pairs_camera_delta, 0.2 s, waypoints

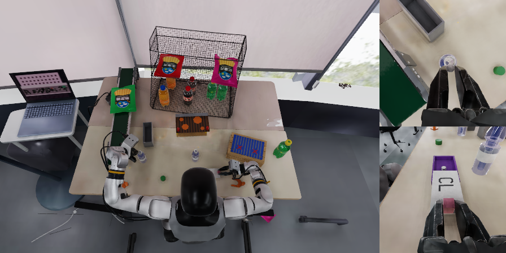R 159 239 1125, -91 23 33, -4 -86 50, 14. L -267 124 1065, 30 4 95, 82 49 -29, 9. Camera 1126, 2 -51 -86

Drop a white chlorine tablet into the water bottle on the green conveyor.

R: position x=+1 y=-1 z=+0 rotation rx=+0.2 ry=+0.4 rz=-0.1 grip=-14 | L: position x=+6 y=+0 z=+16 rotation rx=-0.6 ry=-0.2 rz=-0.4 grip=-9
